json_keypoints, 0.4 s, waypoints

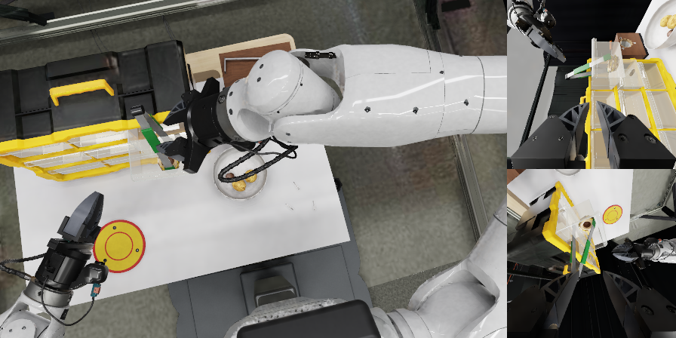R 364 129 406, 18 70 -69, -91 38 16, 42. L 306 291 291, 82 -58 0, 0 0 -100, 22. Camera 155 31 1025, 19 -4 -98, -21 -98 0
{"right": {"points": [343.1, 44.5, 488.8, 392.6, 116.9, 401.2, 336.1, 140.8, 411.0]}, "left": {"points": [207.8, 360.2, 290.6, 305.9, 291.0, 270.0, 305.8, 291.1, 311.8]}}

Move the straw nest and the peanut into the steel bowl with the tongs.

{"right": {"points": [423.3, 50.0, 449.7, 438.8, 130.2, 354.9, 371.6, 137.1, 376.3]}, "left": {"points": [207.7, 360.1, 290.5, 305.8, 290.9, 270.4, 305.8, 291.0, 311.4]}}
